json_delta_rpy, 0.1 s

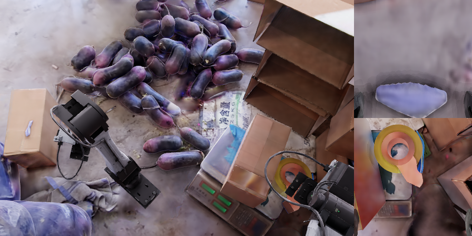R 275 -216 360, 39 3 -92, 8 -100 0, 97. L -33 525 20, -22 29 -93, 81 59 -1, 95. Camera -92 -48 1213, 32 28 -91, 66 -75 0

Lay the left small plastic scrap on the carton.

{"right": {"grip": 1.00}, "left": {"position": {"x": -0.1, "y": -0.3, "z": -5.5}, "rotation": {"roll": -0.4, "pitch": 0.0, "yaw": 0.0}, "grip": 0.90}}
